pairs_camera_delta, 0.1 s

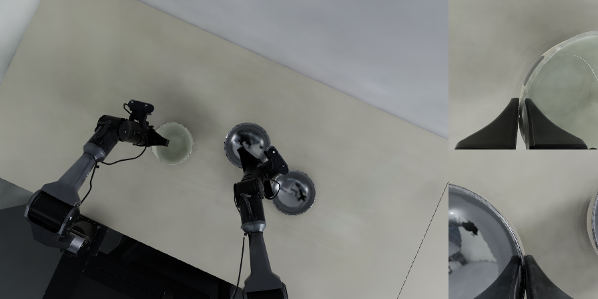R 103 44 1225, 20 -27 94, 54 83 12, 5. L -215 -35 1249, 28 9 96, 92 28 -29, 4. Camera 1327, 0 -3 -100

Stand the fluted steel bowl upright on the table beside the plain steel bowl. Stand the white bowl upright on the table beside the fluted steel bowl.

R: position x=-32 y=+26 z=+4 rotation rx=+0.4 ry=+0.4 rz=+0.0 grip=-5 | L: position x=-16 y=-7 z=+20 rotation rx=-1.5 ry=+0.0 rz=-0.6 grip=-4
